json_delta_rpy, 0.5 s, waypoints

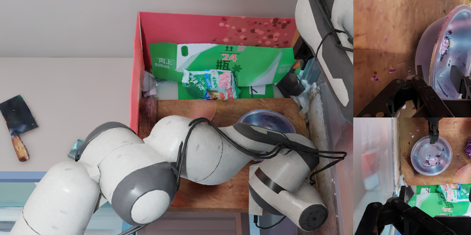R 492 -347 495, 8 0 -100, -3 100 0, 87. L 470 -302 96, 75 11 -65, 65 5 76, 43. Camera -130 -59 1227, 54 3 -84, 5 -100 0

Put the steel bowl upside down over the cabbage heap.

{"right": {"position": {"x": -0.3, "y": 0.1, "z": 0.2}, "rotation": {"roll": 0.0, "pitch": -0.1, "yaw": 0.0}}, "left": {"position": {"x": -0.7, "y": -2.7, "z": -3.3}, "rotation": {"roll": -1.8, "pitch": 0.8, "yaw": -0.2}, "grip": 0.48}}
